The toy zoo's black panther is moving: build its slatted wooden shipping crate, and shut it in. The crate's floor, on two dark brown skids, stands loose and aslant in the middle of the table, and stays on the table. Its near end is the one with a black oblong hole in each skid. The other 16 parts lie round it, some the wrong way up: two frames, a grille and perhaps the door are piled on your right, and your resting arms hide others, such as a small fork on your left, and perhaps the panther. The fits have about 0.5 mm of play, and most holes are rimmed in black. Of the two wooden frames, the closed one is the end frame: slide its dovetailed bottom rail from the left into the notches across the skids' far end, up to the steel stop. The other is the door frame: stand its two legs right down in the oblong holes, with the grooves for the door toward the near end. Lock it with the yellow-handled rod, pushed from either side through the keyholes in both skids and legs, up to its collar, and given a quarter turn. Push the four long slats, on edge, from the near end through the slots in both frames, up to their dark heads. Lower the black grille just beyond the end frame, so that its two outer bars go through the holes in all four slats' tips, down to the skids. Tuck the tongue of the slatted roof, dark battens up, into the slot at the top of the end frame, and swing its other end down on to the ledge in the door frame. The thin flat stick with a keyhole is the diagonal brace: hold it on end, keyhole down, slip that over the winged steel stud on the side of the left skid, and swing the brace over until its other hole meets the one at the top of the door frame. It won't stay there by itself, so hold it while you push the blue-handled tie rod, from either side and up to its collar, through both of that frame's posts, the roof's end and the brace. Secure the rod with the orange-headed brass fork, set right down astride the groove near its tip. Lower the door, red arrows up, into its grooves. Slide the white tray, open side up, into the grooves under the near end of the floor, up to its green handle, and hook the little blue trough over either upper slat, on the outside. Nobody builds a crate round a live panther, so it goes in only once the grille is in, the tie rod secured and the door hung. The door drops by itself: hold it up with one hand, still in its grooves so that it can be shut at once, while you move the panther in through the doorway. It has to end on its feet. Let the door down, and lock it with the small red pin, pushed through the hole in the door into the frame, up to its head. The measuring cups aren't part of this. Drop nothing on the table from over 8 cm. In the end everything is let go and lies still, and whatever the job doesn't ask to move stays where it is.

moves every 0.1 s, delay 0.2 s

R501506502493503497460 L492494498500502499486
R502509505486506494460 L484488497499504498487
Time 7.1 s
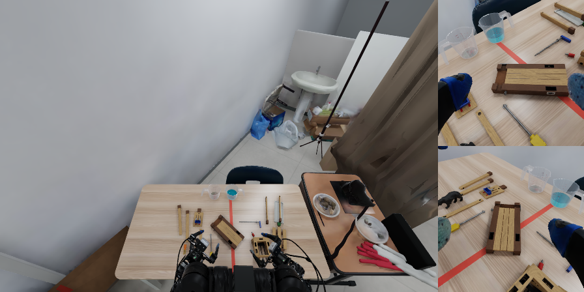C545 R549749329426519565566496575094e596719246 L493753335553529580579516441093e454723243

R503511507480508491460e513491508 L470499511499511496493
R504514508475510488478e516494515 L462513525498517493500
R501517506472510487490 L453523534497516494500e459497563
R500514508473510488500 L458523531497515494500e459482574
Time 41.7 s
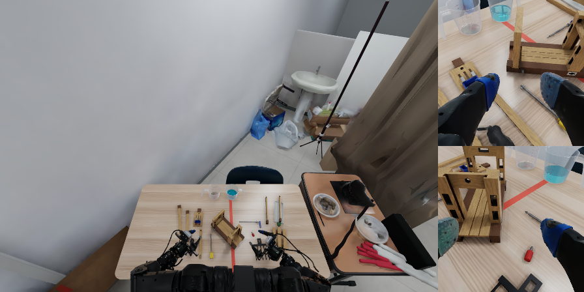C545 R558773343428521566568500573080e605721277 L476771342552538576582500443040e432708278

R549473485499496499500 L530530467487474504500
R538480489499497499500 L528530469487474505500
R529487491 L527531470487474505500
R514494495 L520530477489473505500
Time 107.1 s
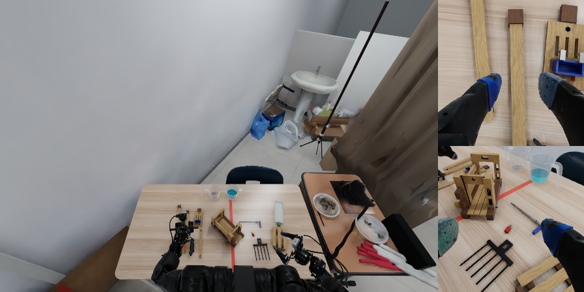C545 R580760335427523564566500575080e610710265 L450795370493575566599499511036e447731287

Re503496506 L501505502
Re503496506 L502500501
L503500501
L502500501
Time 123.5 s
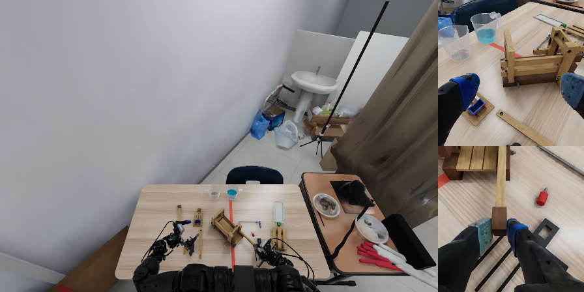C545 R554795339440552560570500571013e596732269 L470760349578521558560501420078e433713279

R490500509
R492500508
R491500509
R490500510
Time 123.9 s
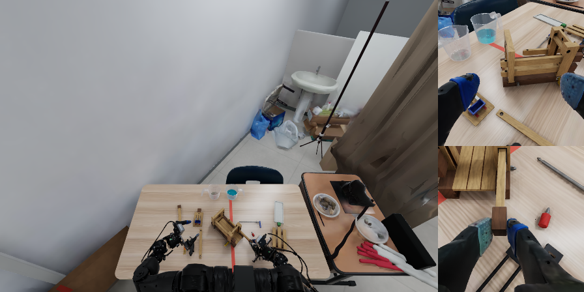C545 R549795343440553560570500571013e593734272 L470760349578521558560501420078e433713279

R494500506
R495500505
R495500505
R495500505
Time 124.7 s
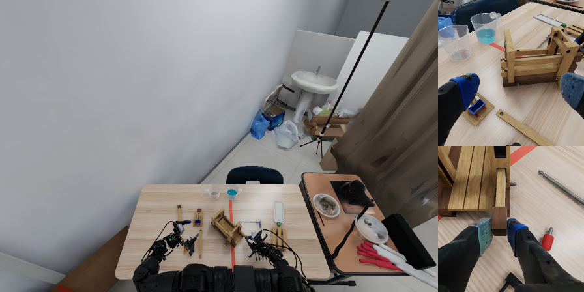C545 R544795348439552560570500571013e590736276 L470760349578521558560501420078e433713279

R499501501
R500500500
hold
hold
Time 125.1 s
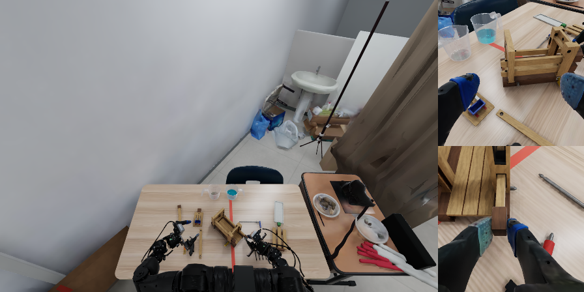C545 R543795349439552560570500571013e589737277 L470760349578521558560501420079e433713279

hold
R499500501
R497499503499500499490
R496499503
R497499503
R498500503
R497500503
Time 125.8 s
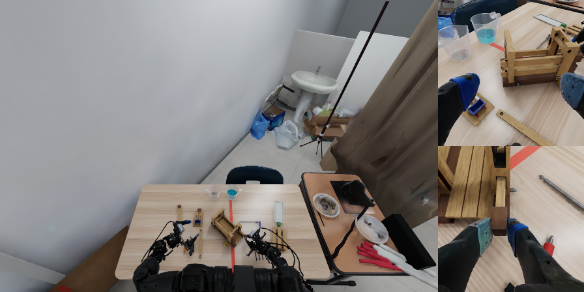C545 R542795350440553559570500571013e588737277 L470760350578521558560501420078e433713279

R496501504
R495501505
R496501504
R496501504
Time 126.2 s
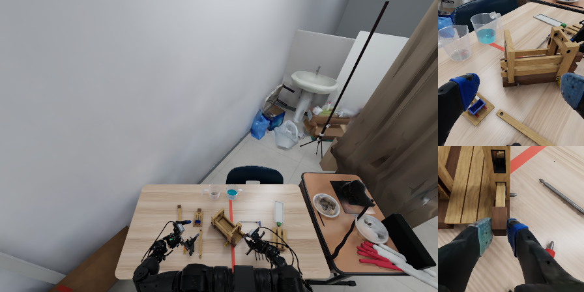C545 R541795352440553559570500571013e587738278 L470760350578521558560501420078e433713279

R495500505
R495500504
R495500504
R495501505
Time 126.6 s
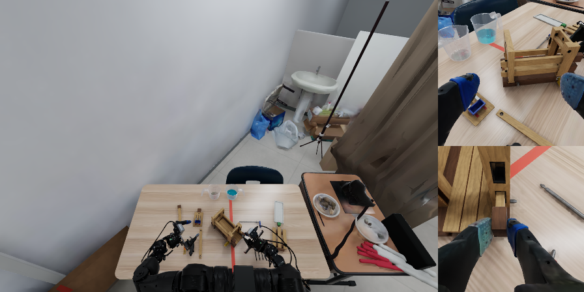C545 R539795353440553559570500571013e586738280 L470760350578521558560501420078e433713279

R495501505
R495500505
R495500505
R496500504
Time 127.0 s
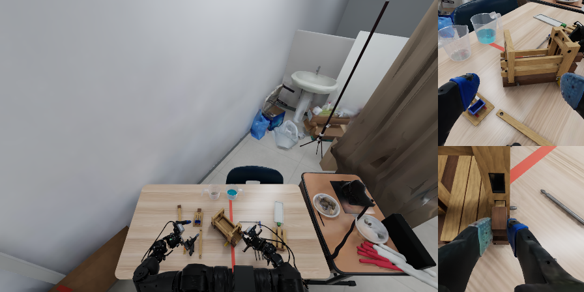C545 R537795355440553559570500571013e585739281 L470760350578521558560501420078e433713279

R498500502
R498500501
R500500500
hold
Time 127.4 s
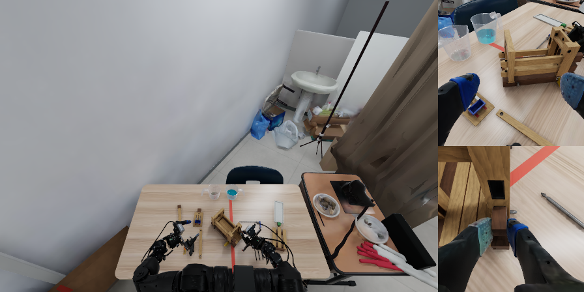C545 R537795356440553559570500571013e584739282 L470760350578521558560501420079e433713279

hold
hold
R500500500500500500514
R500500500500500500511
R500500500500500500508
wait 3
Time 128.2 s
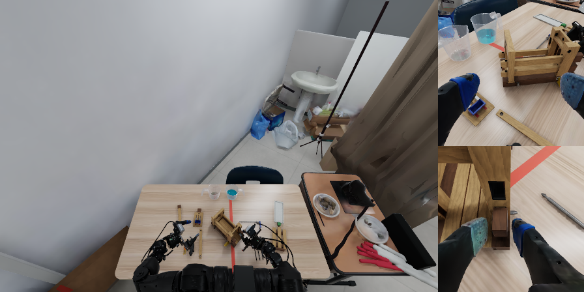C545 R536795356440553559570500571023e585739281 L470760350578521558560501420079e433713279

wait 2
R508493493
R515486486
R520482482
R520479483
R511485490
R505495496
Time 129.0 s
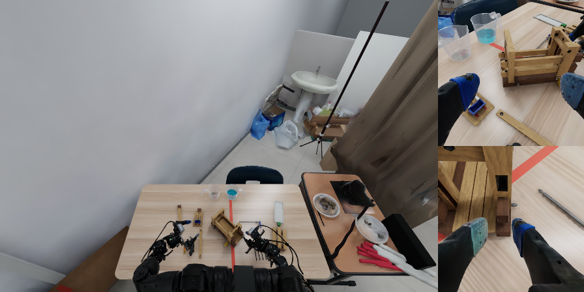C545 R542788350439553559570500572023e590736276 L470760350578521558560501420079e433713279

R502500498
R502501498
R501501499
hold
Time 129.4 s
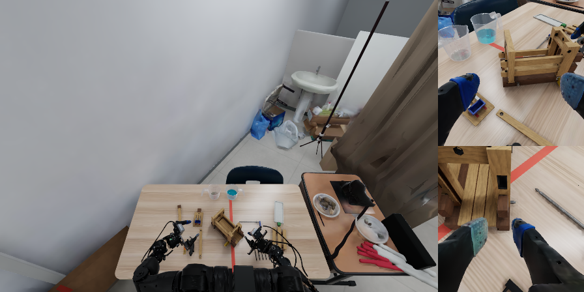C545 R543787349439553559570500572023e593734274 L470760350578521558560501420079e433713279

hold
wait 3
R508489495501500501540 L494507503498493501460
R515478490501500501540 L488514506495487502460
R532471486504498504540 L481524506490480503471
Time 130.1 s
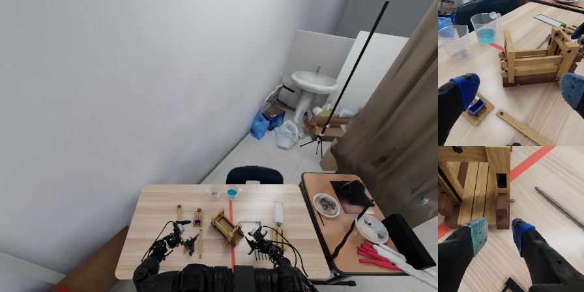C545 R544785349439552560570501571038e595732272 L470760351576521561562500422065e433713278

R541467484508497508523 L476528509488475504490
R552470483509497508511 L475532509488473505500
R553471482508497508500 L475532510488472504500
R553475484507498507500 L476532509487471503500
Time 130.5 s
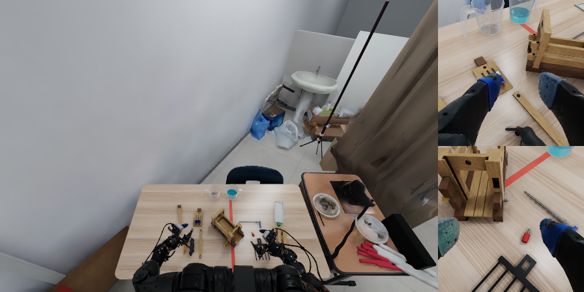C545 R558772342431539562567501574080e604722267 L459770355550536579585495448036e434714277

R549476485507498507500 L476532509488472504500
R537484488505498505500e512477507 L477531510488473504500
R528489491503499503500e509482509 L477531512489472503500
R514497494 L476528515491473503500
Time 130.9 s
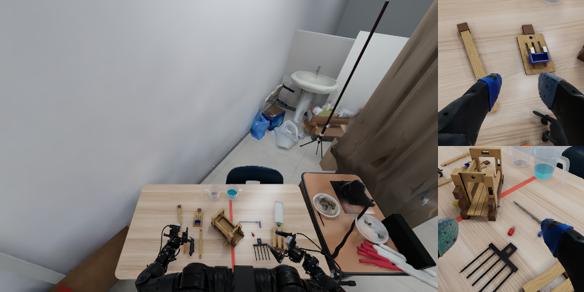C545 R576761336426524563565501576080e610712266 L449784358513554583599495487036e437719277

R506500499 L478530514491476503500
L486526513494485502500
L493522512498494501500
Re503495505 L497515505
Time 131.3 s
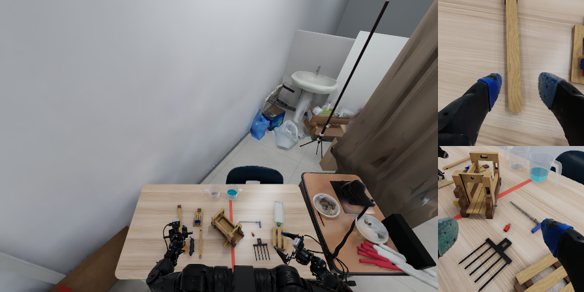C545 R580760335426522563565501576080e612708268 L440794364485562577598500520036e444728281

Re503495505 L499507500
hold
L502501500
L502501500
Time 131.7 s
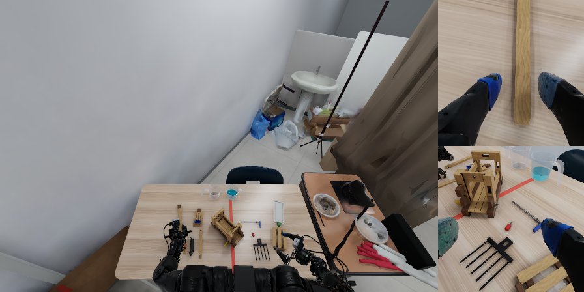C545 R580760335425523562564501577080e612708269 L438798365482563575598501522036e447731285

L502501500
L502501500
hold
hold
hold
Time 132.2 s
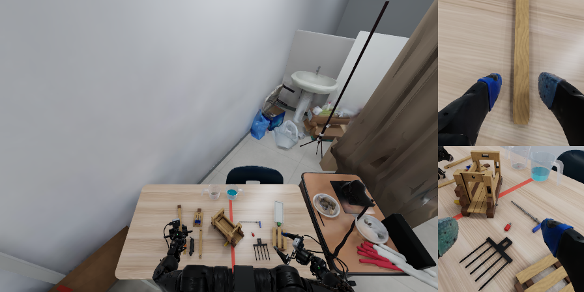C545 R580760335425523563564501577080e612708269 L439798365483563575598501522036e447731285

L500505503
L500509506
L500509506
L499507505
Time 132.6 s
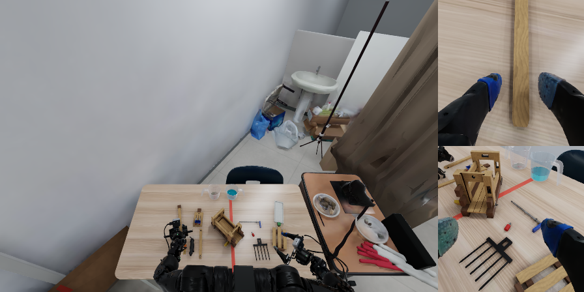C545 R580760335425523563564501577080e612707269 L439800366483563576598500521036e448732286

L499504503
L499505502
L498506503
L499506503
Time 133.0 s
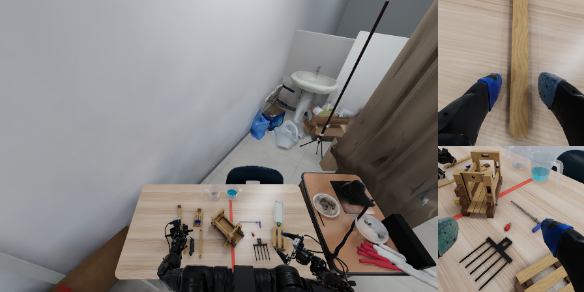C545 R580760335425523563564501577080e612707269 L439802368483563576598501522036e451733289

L499506503
L499504502500501500464
L499502501500500500464
L499501499500500500479
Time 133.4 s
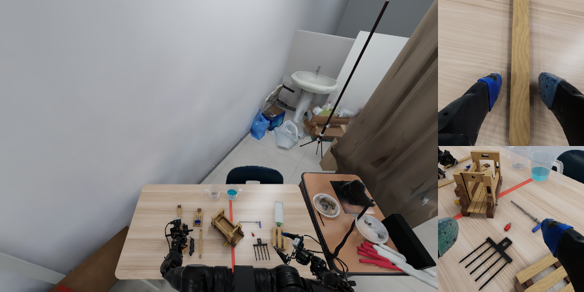C545 R580760335425523563564501577080e612707269 L439804369484563576598500521021e453734291

L500501499499500500483
L500501499499500500483
L499500499500500500483
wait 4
R489499494497500499460 L501486500
R478498489494500498460 L503472500501502501490
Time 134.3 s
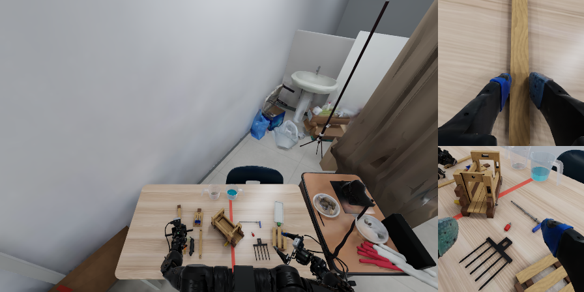C545 R580760335425523563564501576080e613706269 L439804369483563576598500521017e452733291

R461497480489498497466 L515465499510511506490
R453495476488498497485 L528468497516520510490
R450498481489497498494 L538478492517524512490
R452502489490497499500 L540483492517525512490
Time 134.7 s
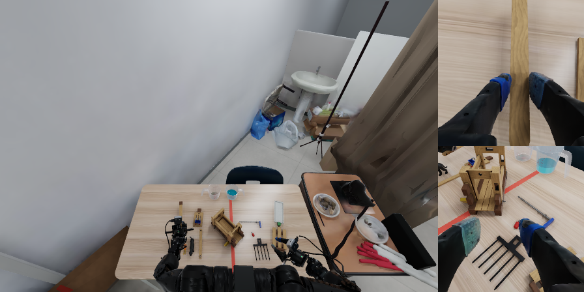C545 R569759330428534561566505575033e614700269 L444792370491552585600507506017e447731286

R465503502496499501500 L537485492517524513490
R476502510 L535486492517524513490
R488503507 L535487492517524513490
R496501503 L534488492517524513490
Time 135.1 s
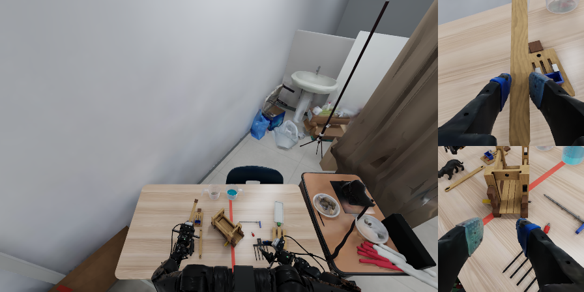C545 R555761329427539556564511576032e614701269 L461784368517529594593528475017e446730283

L536486494518524513490
R498501499 L536485496519523513490
R498501499 L536485495519523513490
R499500499 L536485495518524513490
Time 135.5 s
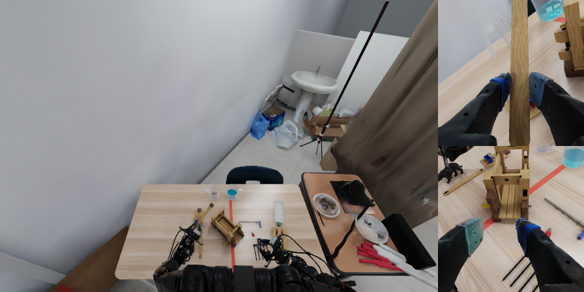C545 R554761330427539557565511576032e613704268 L475779364546511588572553456017e447731285

R499500499 L535484496518524512490
L535483496519524512490
L536484496519524513490
L536484495519524513490
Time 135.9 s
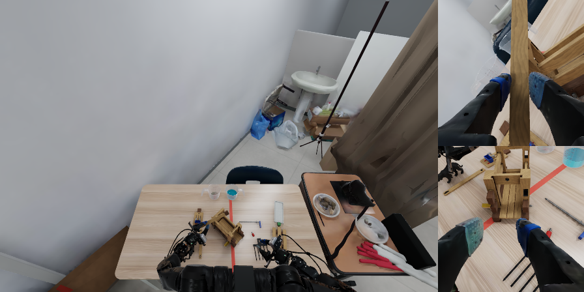C545 R554761330427539556564511576032e613704268 L491773362573502568543576452017e449731291

L537483495520524512490
L537484495519525512490
L537483495519525512490
L536483496520524512490
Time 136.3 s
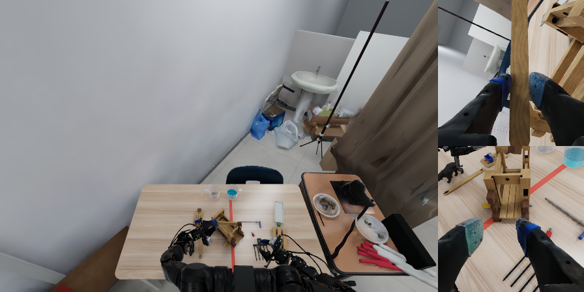C545 R554761330427539556564511576032e613704268 L506767359592503539511593465017e451729299

L534484495518523511490e511495519
L533484495517522510490e513496517
L525484499513515506490
L519486500510511504490
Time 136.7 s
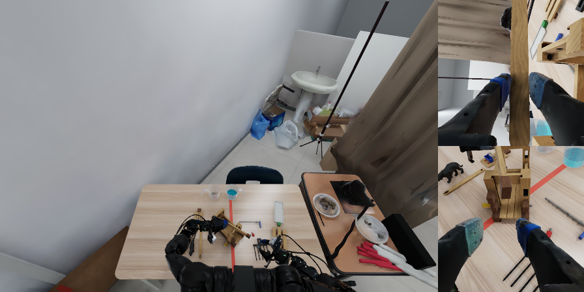C545 R554761330427539556564511576032e613704268 L520763356599515508486598490017e455726307

L510494499505506502490
L505497500
hold
hold
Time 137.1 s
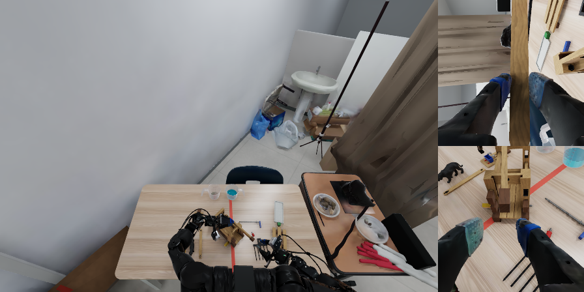C545 R554761330427539556564511576032e613705268 L525759356598518500482598500017e457725310

hold
R495503505500499500500
R490505509
R490504511500500500500
R492504509
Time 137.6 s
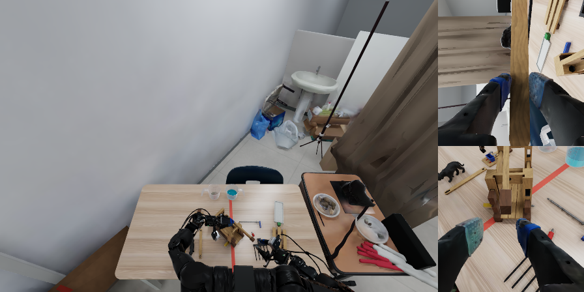C545 R552762332427539555564511576032e612707268 L525759356598518500482598500018e457725310

R494503507
R495503506
R495503505
R495503504
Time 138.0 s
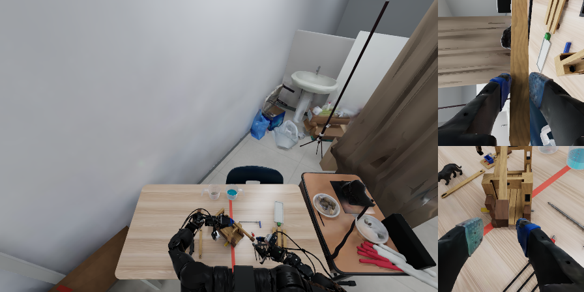C545 R549763335427539555564511576032e610713268 L525759356598518500482598500018e457725311

R495503504
R496503504
R498501502500499500469
R500500501500499500469
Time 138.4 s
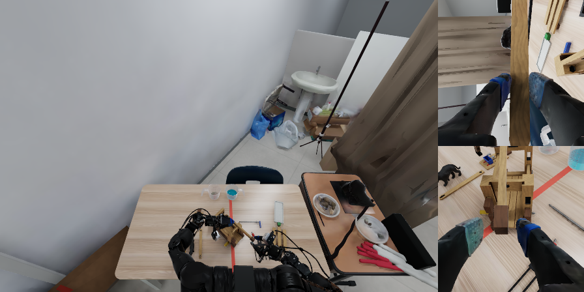C545 R547765336427539555564512576032e609715268 L525759356598518500482598500018e457725311

R501501500500500499484
R500501500500500499488
R500501500500500499488
R501501500500500499488
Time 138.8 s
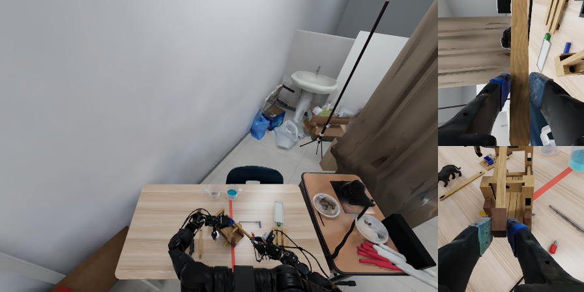C545 R547765336426539555563512577013e608716268 L525759356598518500482598500018e457725311

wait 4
L500500500500500500522
L500500500500500500522
L500500500500500500517
R499498500
hold
hold
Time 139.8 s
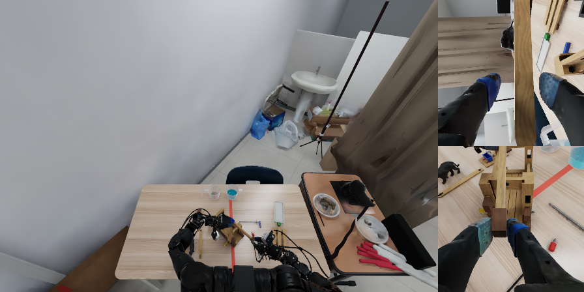C545 R547765336427541555563511577013e608716268 L525759356598518500482598500038e457725310

hold
L489498500
L480496500
L477496501
L485497503
L489498502
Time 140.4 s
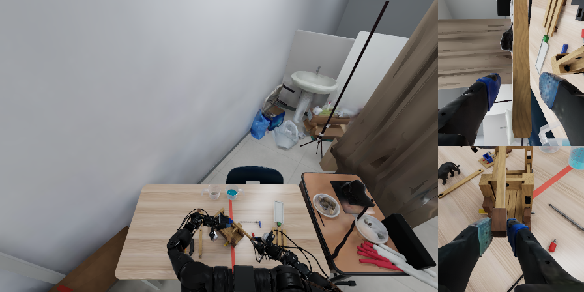C545 R547765336427540555563511577013e608716268 L520758355598518498482598499038e455724310

L488497502
L487497502
L488497502
L490498502
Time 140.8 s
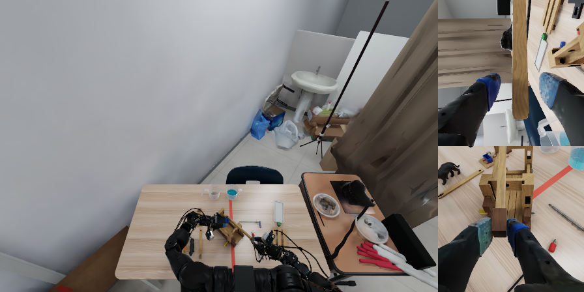C545 R547765336427540555563511577013e608716268 L516758355598518498482598499038e454724309

L490498502
L490498502
L491498502
L494498502
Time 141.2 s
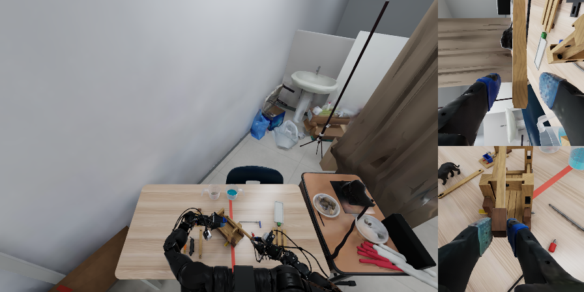C545 R547765336427540555563511577013e608716268 L513757355598518498482598499038e453723309

L496499502
L497499501
L498499501
L498499501
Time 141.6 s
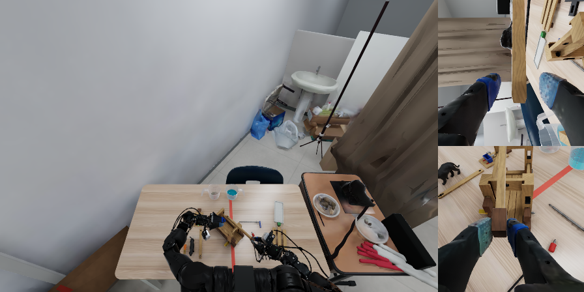C545 R547765336427540555563511577013e608716268 L512757355598518498482598499038e452723309

L498499501
hold
hold
hold
hold
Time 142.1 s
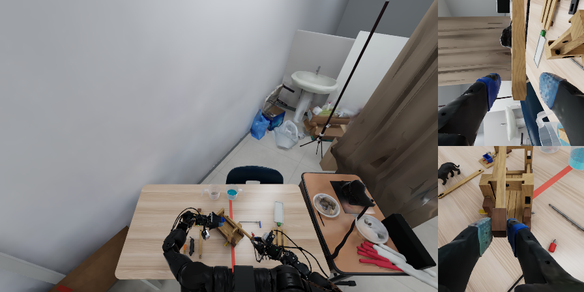C545 R547765336427540555563511577013e609715268 L512757355598518499482598500038e452722308

R507505490500501499490 L490499500495498499540
R514510479500502498490 L481498499490495497540
R524518464498503495490 L475501498482490496527
R530521457498504494490 L474505495475487494508
R537528462498503493490 L474506493472486493500
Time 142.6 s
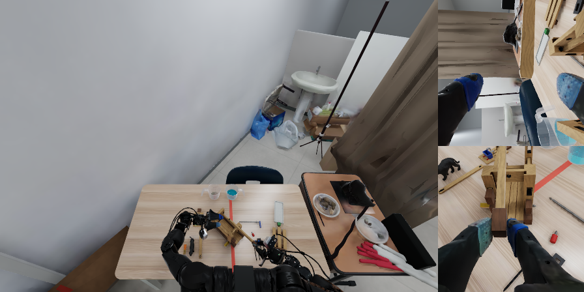C545 R552768329429541558566509574013e610712266 L506755356599513505487598487077e449722306

R544533471498503491490 L475505493472486492500
R543535492499503490490 L476504493472486492500
R536535507498502491490 L477505493472486492500
R514523518500502496490 L477505493472486492500
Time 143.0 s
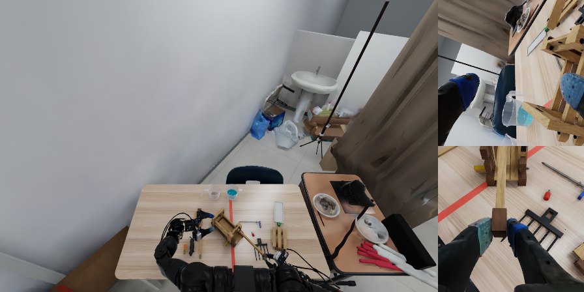C545 R567780317436550559569503572013e611708263 L495756355598507521505586449079e444722299

R496514518 L477505493472486492500
R491507509 L477505493472486492500
R497503503 L477505492472486492500
R500502500 L477505492472486492500
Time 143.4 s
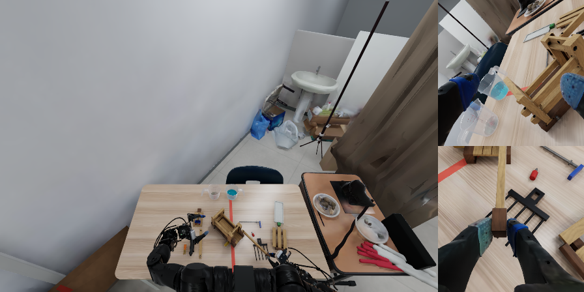C545 R569786324438551560570501571013e608714264 L485757353592506539529557423079e439719291

L477505492472486492500
L480505492474488492500
L482505492475489493500
L487504494481492495500
